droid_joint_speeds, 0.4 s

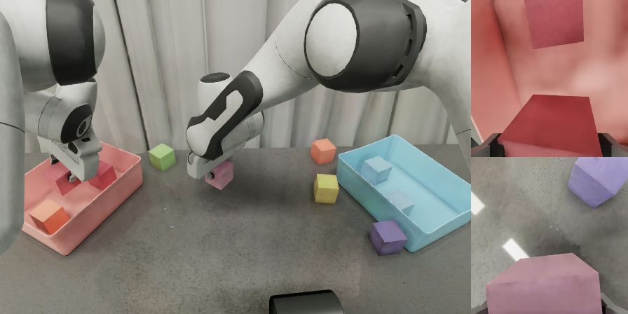R joints 15 53 12 -94 -16 144 36, 602 46 112, -1 0 -100, 69 -72 -1, 54. L joints 0 48 17 -101 22 144 78, 608 467 139, -11 41 -90, -65 -72 -25, 59. Camera -47 54 717, 75 -6 -65, -9 -100 0

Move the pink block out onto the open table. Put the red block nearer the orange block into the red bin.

[0.22, 0.37, -0.05, 0.35, -0.01, 0.03, 0.14, 0.38, 0.09, 0.42, -0.04, 0.31, -0.06, 0.08, -0.08, 0.30]
